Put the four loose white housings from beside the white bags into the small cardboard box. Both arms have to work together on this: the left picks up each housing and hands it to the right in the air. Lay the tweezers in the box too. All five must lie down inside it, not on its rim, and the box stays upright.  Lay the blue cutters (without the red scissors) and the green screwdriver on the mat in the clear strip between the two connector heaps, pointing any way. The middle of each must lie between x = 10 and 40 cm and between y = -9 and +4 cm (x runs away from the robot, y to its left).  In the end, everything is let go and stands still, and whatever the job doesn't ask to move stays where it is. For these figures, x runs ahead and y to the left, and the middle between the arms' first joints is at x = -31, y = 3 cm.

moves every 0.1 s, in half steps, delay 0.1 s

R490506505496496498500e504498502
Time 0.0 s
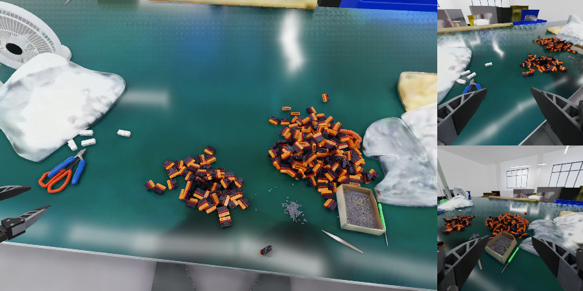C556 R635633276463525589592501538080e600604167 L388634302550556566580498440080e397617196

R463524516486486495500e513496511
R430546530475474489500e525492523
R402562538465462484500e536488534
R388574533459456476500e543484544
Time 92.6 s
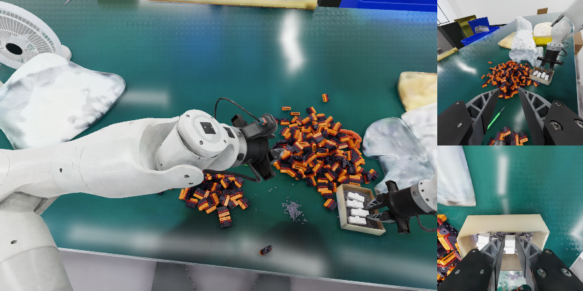C556 R613677304470595507482502402018e607559252 L533609325571557542541515410033e412586287

R502502500500500500507
hold
hold
hold
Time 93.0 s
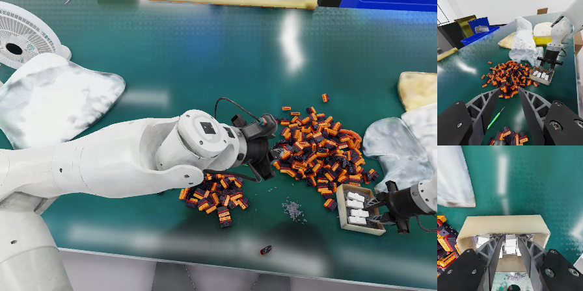C556 R613677304470595507482502402026e607558252 L533609325571557542541515410033e412586287

R500482500
R500466500
R500446504
R500434506
R500428508
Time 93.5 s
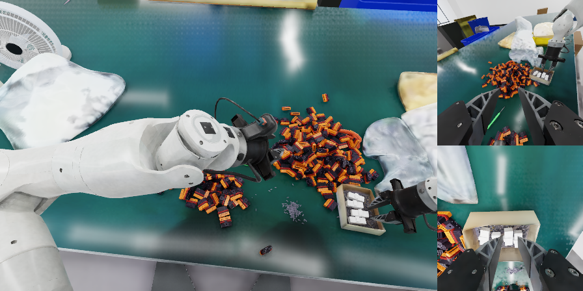C556 R613668303469595506482500402026e606554249 L533609325571557542541515410033e412586287

R500428508
R500428506
R500428506
R502442506
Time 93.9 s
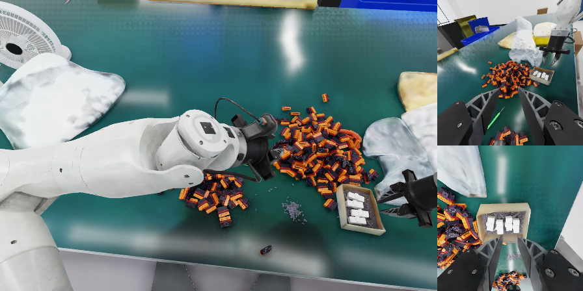C556 R613655303469595506482501402026e604548245 L533609325571557542541515410033e412586287

R502456506
R502476504
R502490504
hold
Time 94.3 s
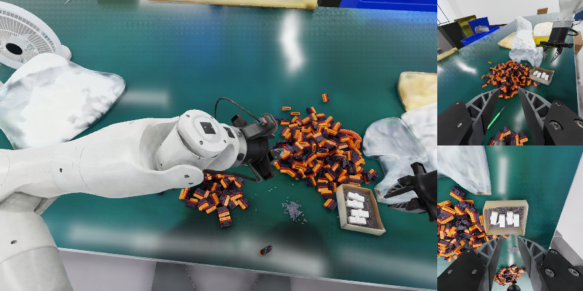C556 R613650304469595507482501402026e603545242 L533609325571557542541515410033e412586287

hold
hold
hold
hold
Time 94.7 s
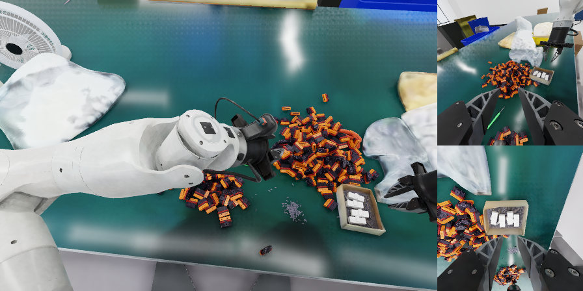C556 R613650304469595507482501402026e603545242 L533609325571557542541515410033e412586287

hold
hold
hold
hold
